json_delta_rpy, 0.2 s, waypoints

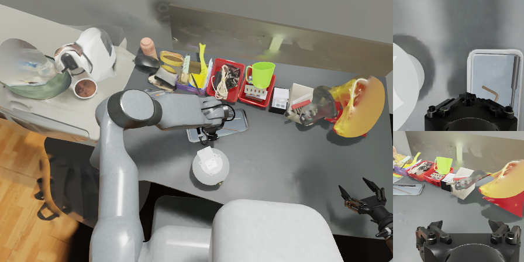R 296 -454 197, 76 31 -57, 37 -93 -1, 89. L 467 30 13, -3 -2 -100, 95 32 -3, 3. Camera 59 58 1311, 32 2 -95, 9 -100 1

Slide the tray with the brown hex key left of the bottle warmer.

{"left": {"position": {"x": -6.3, "y": 31.9, "z": 2.7}, "rotation": {"roll": 0.6, "pitch": -0.1, "yaw": -0.9}, "grip": 0.00}}
